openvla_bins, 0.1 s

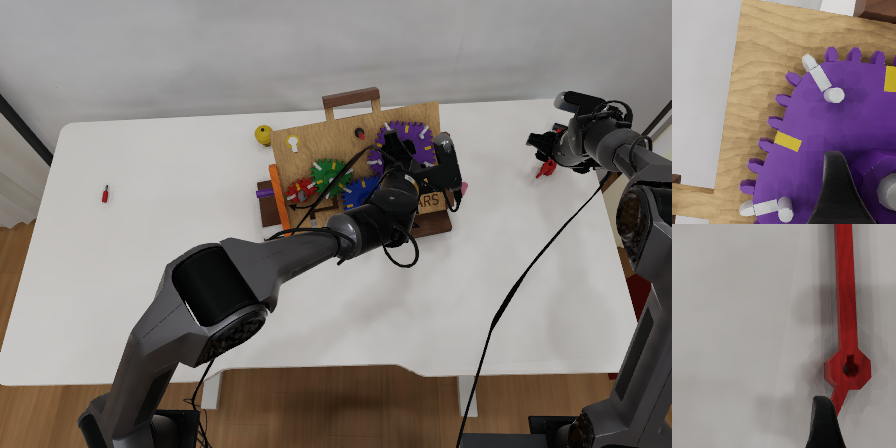R 435 -130 900, 22 3 98, 91 35 -21, 42. L 122 -115 797, 21 -49 85, 32 85 42, 43. Camera 873, -6 -41 -91

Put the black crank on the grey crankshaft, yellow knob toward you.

128 128 128 128 128 128 107 128 128 128 128 128 128 112
